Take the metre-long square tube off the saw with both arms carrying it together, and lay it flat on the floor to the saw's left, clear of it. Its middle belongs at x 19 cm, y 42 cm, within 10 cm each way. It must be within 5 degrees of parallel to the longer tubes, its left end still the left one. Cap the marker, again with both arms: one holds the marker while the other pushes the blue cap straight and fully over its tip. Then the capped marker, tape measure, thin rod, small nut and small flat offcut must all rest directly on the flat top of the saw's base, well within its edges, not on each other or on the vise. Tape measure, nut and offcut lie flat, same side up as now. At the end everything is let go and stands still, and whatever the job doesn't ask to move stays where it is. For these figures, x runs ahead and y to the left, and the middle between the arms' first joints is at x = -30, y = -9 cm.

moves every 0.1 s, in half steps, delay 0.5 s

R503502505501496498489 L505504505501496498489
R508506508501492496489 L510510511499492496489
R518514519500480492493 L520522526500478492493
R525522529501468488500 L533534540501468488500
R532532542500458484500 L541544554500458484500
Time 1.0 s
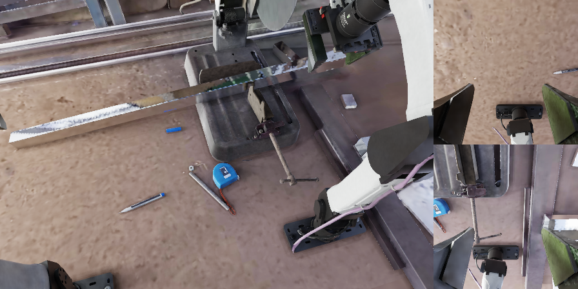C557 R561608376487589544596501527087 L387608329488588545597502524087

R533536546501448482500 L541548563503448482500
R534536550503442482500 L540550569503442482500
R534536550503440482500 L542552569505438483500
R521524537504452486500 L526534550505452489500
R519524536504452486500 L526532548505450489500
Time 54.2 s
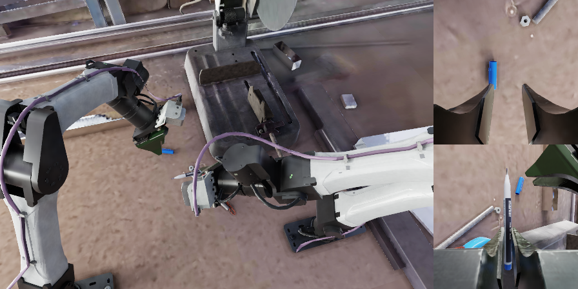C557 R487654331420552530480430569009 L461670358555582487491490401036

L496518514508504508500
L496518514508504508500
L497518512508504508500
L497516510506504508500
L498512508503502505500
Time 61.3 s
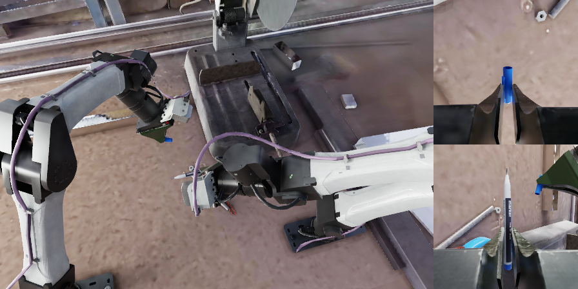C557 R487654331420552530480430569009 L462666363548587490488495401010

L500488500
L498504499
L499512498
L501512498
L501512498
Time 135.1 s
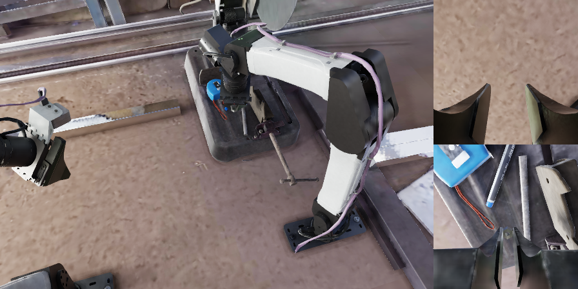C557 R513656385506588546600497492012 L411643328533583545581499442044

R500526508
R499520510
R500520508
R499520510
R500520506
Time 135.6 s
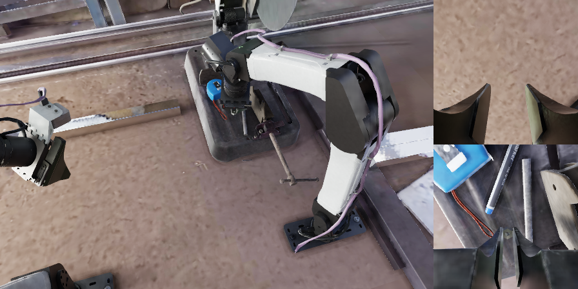C557 R513660386504588547600498493012 L411643328533583545581499442044

R502516507
R502516507
R502514507
R501514504
R501512504
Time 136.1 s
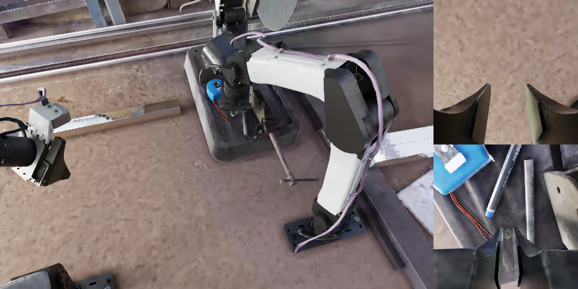C557 R513661386504588548600499494012 L411643328533583545581499442044

R499510502
R499508502
R500504500
hold
hold
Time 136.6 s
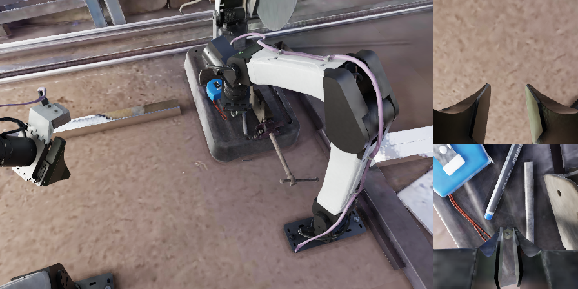C557 R513662387503587549600499495012 L411643328533583545581499442044

R500502500500502500514
R500502500500502500513
R500502500499502502512
hold
hold
hold
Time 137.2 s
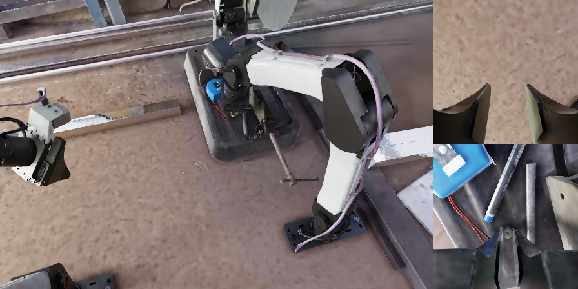C557 R513663387503587549600499496013 L411643328533583545581499442044

R498494499
R496486501
R495464503501500502500
R492442506
R493416502
R496398499503502503500
R512404464498500499500
R524410432495500497500
R533416407492500498500
R529416398
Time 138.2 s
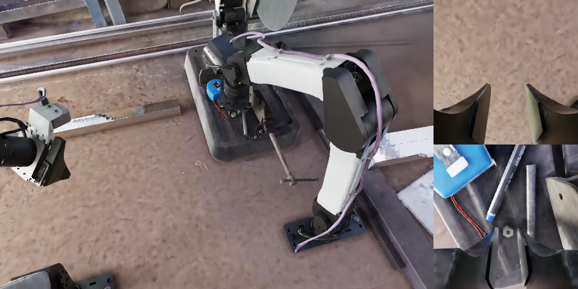C557 R512659388502587549600500496024 L411643328533583545581499442044

R526426393496500501500
R527450412494500498500
R543466414489502493529
R558472414487502493529
R557468418489500493518
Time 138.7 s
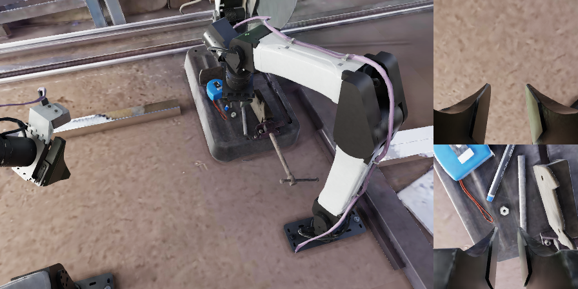C557 R514647381502588548600500496024 L411643328533583545581499442044

R573468437491498495500
R586476459492498498500
R586486471490498497500
R594490488491496495500
R590490497493490496500
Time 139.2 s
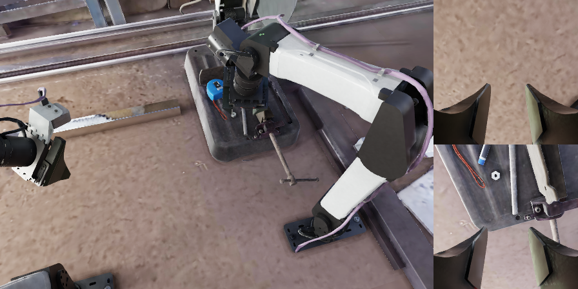C557 R519642368502590544600499496053 L411643328533583545581499442044

R593494502493488496500
R568490500497486497500
R561488504498484499500
R564488509498484501500
R579490515498486501500
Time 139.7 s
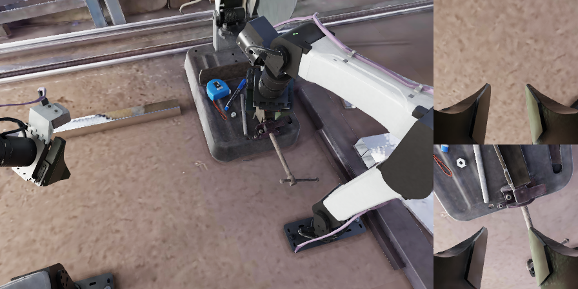C557 R534641367504592539600499493053 L411643328533583545581499442044

R561488510502486501500
R555490511502482501500
R559490513502482501500
R573490520499486502500
R558490515500486500500
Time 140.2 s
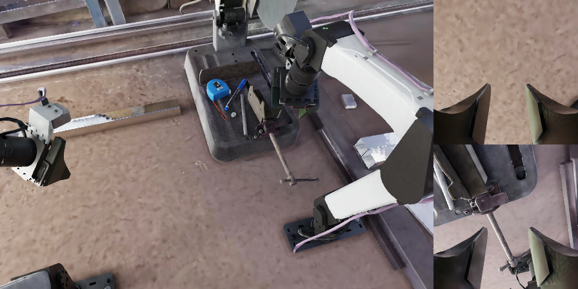C557 R551643370505594534600497492053 L411643328533583545581499442044

R553494518500484500500
R555490525502482501500
R572488532502486501500
R556484529504486501500
R549484540504484499500
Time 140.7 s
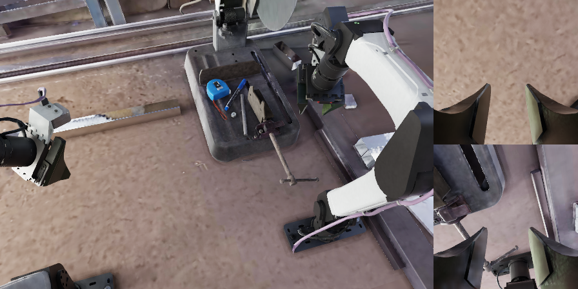C557 R566645373505595530600498493053 L411643328533583545581499442044

R550488544504484499500
R562494554502486501500
R565506559500488500500
R557510565500486500500
R547514571501484498500
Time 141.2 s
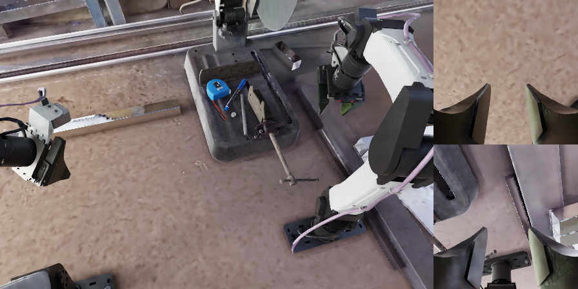C557 R578648376503597526600498496053 L411643328533583545581499442044

R531502554504486499500
R533502554504488499500
R536504559502490499500
R545514572500490500500
R533512554498492499500
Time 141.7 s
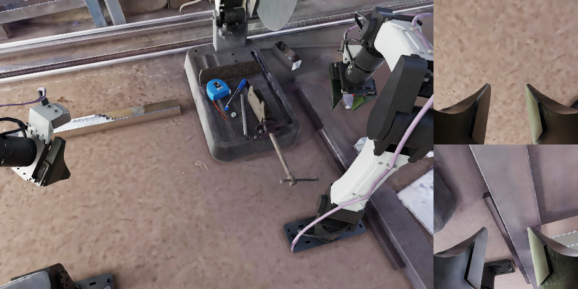C557 R590655386501598520600499499053 L411643328533583545581499442044

R532512550498492499500
R534510552498492499500
R542514561496492499500
R532512542494492500500
R526512528491492502500
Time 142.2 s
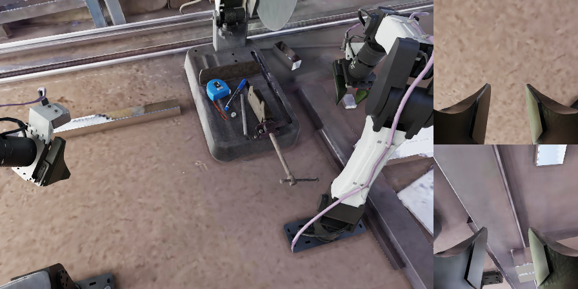C557 R598662397500598518600499502053 L411643328533583545581499442044

R520504518489492501500
R520500520489492501500
R515502512489494501500
R512500503489494503500
R507496498489494501500
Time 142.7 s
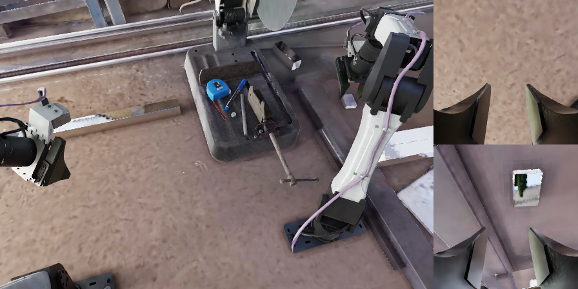C557 R605668409501598517600498504053 L411643328533583545581499442044

R507494498489494501500
R505492495489494501500
R505494495489496501500
R506494493489496501500
R505494491489496501500
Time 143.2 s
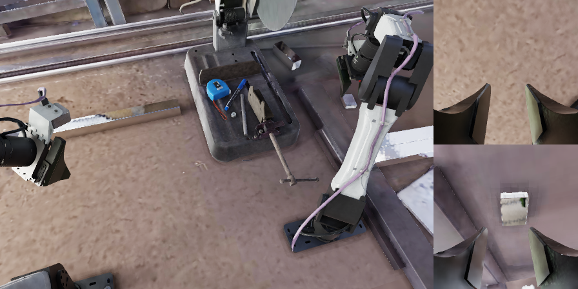C557 R609672415501599516600499506053 L411643328533583545581499442044

R503490488491496502500
R500486484491496502500
R498484483492496500500
R498484485494496500500
R498486485494496500500
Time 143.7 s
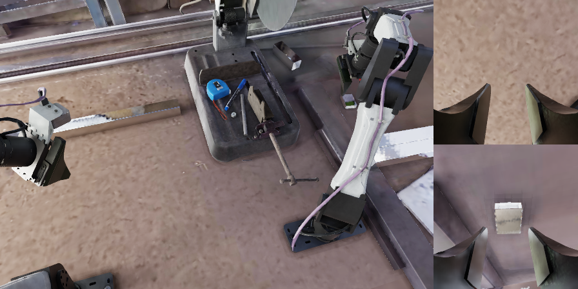C557 R611674418500599515600499506053 L411643328533583545581499442044

R498486485494496500500
R497486487494496500500
R499488489
R498494491
R498502493
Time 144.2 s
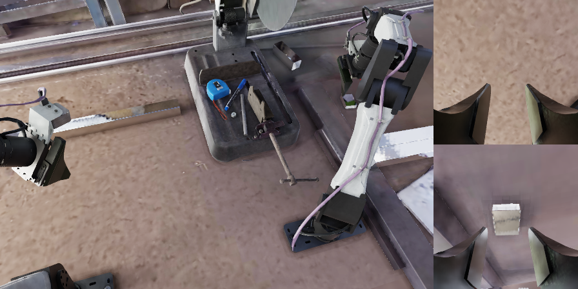C557 R611674417500599513600499507053 L411643328533583545581499442044

R499504496
hold
hold
hold
hold
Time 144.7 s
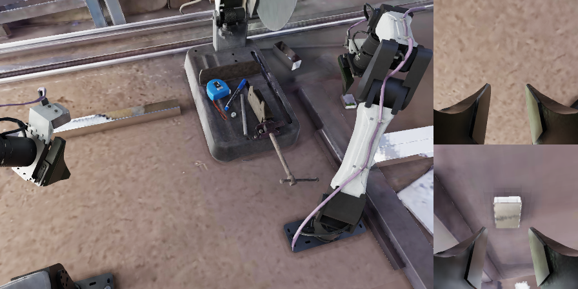C557 R611672416499599511600500508053 L411643328533583545581499442044

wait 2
R500510500
R502516501
R502528501
R503534503
R505536505
R506526508
R506524508
R506524508
R506524508504502499500
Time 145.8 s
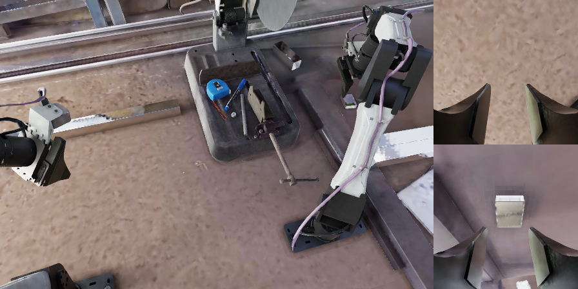C557 R610674414498600509600501508053 L411643328533583545581499442044

R506522508
R506522508
R507522506
R507516506
R505514505
